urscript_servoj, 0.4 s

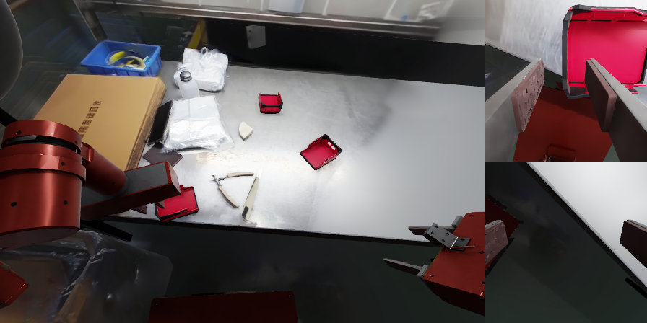R joints 157 -48 -105 -113 80 140 11, 324 -408 75, 24 6 -97, 61 -78 11, 94. L joints -149 -97 151 -90 -46 119 -92, 436 154 60, 13 4 -99, 28 -96 0, 33. Camera 281 -31 512, 52 -6 -85, -5 -100 5
servoj([2.7439, -0.8365, -1.8275, -1.9764, 1.3916, 2.4491, 0.1859]) # right
rq_move(0) # right
servoj([-2.6039, -1.6936, 2.6330, -1.5775, -0.8092, 2.0772, -1.6127]) # left
rq_move(165) # left

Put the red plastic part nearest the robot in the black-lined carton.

servoj([-2.5512, -1.7145, 2.6009, -1.5776, -0.7345, 2.0993, -1.5704]) # left
rq_move(168) # left
